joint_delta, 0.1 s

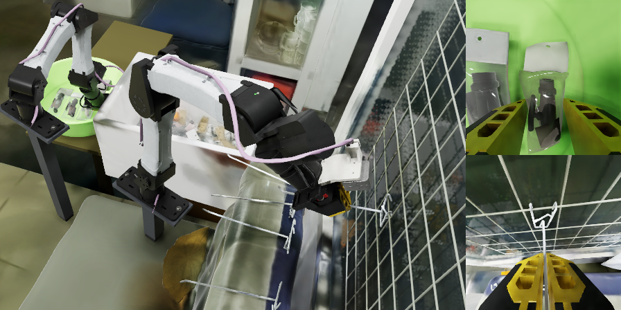R joints -98 92 105 -50 -23 -14, 1 -664 700, 29 -78 -55, -95 -32 -3, 3. L joints 18 165 62 37 4 -11, 355 325 52, 39 4 -92, 43 -89 14, 49. Camera -490 -666 1300, 59 28 -76, 54 -83 12

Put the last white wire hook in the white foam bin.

R491484519494491497497 L500500500500500500501
